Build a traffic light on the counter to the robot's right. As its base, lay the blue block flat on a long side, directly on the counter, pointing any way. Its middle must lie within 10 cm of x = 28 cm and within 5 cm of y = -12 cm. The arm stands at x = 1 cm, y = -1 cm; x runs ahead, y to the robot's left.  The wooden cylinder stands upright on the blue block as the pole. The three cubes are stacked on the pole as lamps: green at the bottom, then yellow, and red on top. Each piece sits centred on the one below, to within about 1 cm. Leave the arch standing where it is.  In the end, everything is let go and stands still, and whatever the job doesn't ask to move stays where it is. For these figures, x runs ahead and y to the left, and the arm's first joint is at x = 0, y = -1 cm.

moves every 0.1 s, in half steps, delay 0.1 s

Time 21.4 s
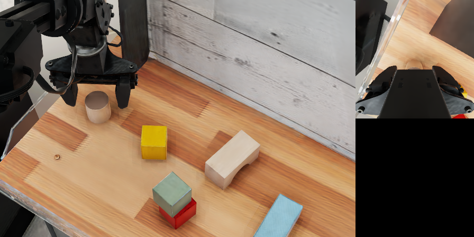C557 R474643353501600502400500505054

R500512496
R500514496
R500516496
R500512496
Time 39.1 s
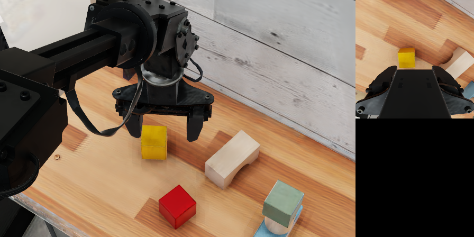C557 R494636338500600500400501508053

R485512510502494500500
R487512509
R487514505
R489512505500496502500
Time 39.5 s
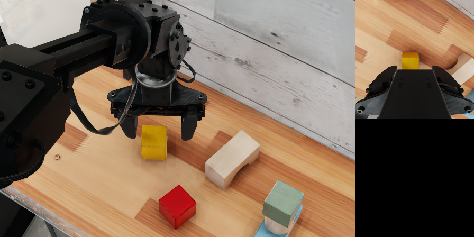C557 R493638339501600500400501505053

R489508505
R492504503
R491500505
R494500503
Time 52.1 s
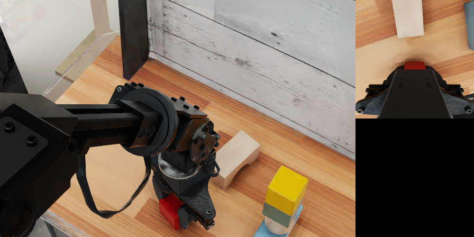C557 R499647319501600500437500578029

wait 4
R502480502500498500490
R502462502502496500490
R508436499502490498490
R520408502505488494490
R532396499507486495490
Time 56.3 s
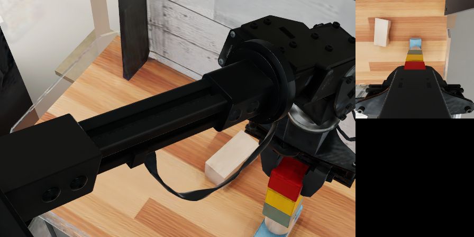C557 R524617313501600501417500555029

R500502500500500500518
R500502500500500500516
hold
hold
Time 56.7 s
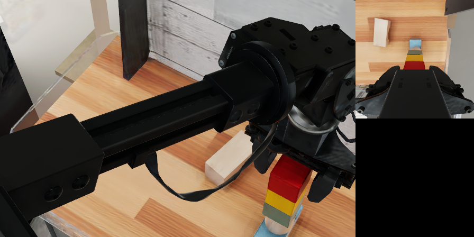C557 R524617313501600501417500555046

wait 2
R498480500
R498458500502500498500
R492444503
R485436506
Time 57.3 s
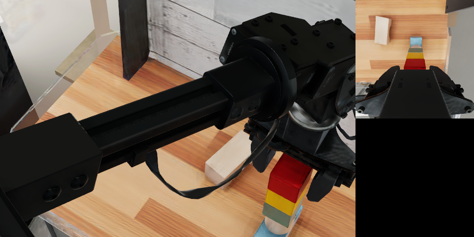C557 R523615313499600500417499555046

R477450506
R474468501
R470480501
R472486501
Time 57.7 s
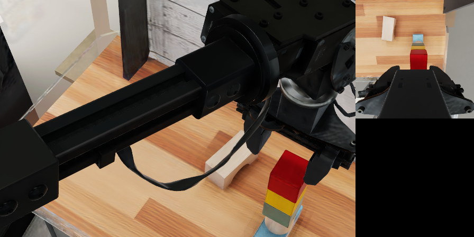C557 R521607313501600501417500556046

R478488502
R480490502498500502500
R480492502
R480492502
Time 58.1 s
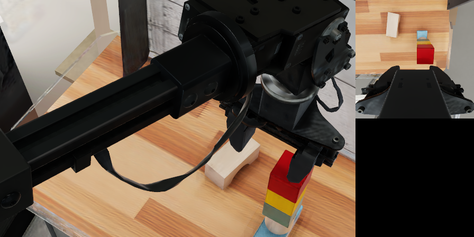C557 R517606313500600501417500556046

R478490502
R484492500
R490494501
R494494501
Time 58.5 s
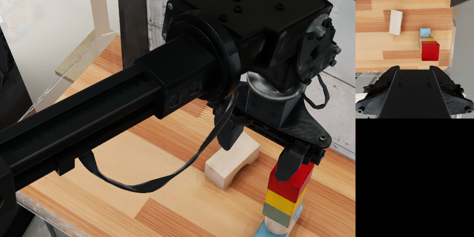C557 R515605313500600501417500556046

R494494501
R494494501
R496496502
hold
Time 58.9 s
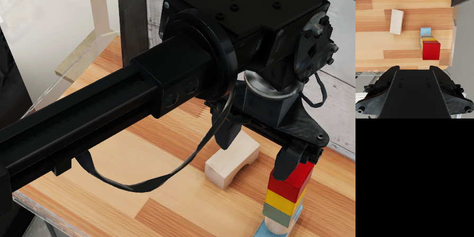C557 R514605313500600500417500556046

hold
hold
hold
hold
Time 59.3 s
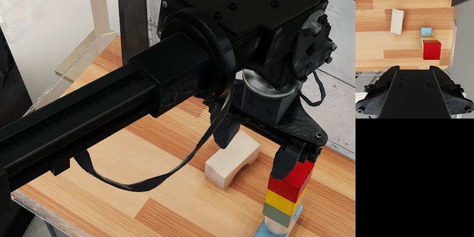C557 R514605313500600500417500556046

hold
hold
hold
hold
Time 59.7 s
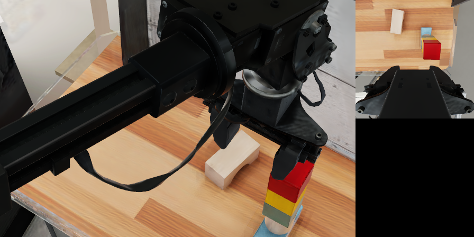C557 R514605313500600500417500556046

hold
hold
hold
hold
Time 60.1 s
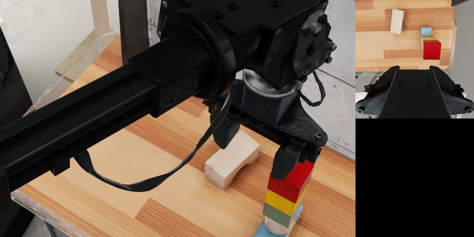C557 R514605313500600500417500556046

done
